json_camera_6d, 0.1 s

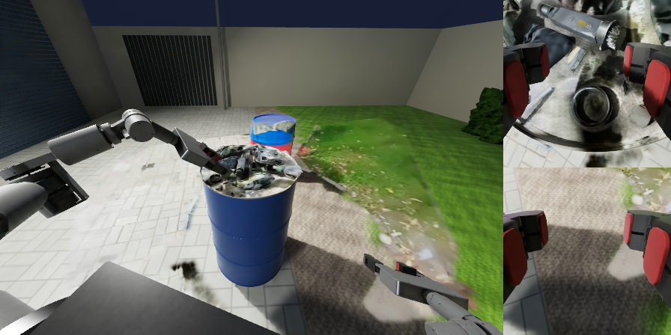R 589 428 766, 25 18 95, 95 16 -28, 106. L -150 -13 906, 50 31 81, 50 66 -56, 106. Base. Head 18 33. Camera 1430, 0 -84 -54
{"right": {"position": [0.589, 0.428, 0.766], "rotation": [0.200, -0.971, 0.134, 0.948, 0.157, -0.276], "gripper": 0.106}, "left": {"position": [-0.150, -0.013, 0.906], "rotation": [0.707, -0.686, -0.169, 0.503, 0.657, -0.562], "gripper": 0.106}, "base": [0.000, 0.000, 0.000], "head": [0.314, 0.574]}

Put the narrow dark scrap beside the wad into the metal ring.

{"right": {"position": [0.589, 0.428, 0.766], "rotation": [0.200, -0.971, 0.134, 0.948, 0.157, -0.276], "gripper": 0.106}, "left": {"position": [-0.152, -0.009, 0.908], "rotation": [0.704, -0.688, -0.177, 0.502, 0.657, -0.562], "gripper": 0.106}, "base": [0.000, 0.000, 0.000], "head": [0.313, 0.574]}
